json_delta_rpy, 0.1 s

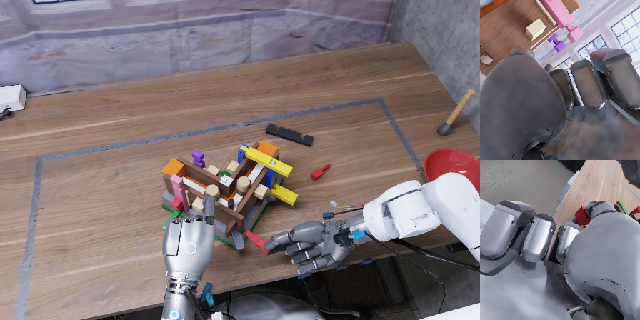R 322 -32 127, -1 99 -10, 9 10 99, 15, tips -29 -145 245, -28 -170 248, -8 -135 151, 11 -139 143, 32 -146 135. L 404 80 178, 80 -17 -58, 58 -9 81, 25, tips -21 150 239, -20 182 240, 0 141 147, 18 144 139, 35 150 128. Camera 48 86 883, 55 -12 -83, -21 -98 0

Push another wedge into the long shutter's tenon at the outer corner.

{"right": {"position": {"x": 2.2, "y": 0.4, "z": -2.6}, "rotation": {"roll": -0.4, "pitch": 0.4, "yaw": 0.5}, "grip": 0.00}, "left": {"grip": 0.25}}
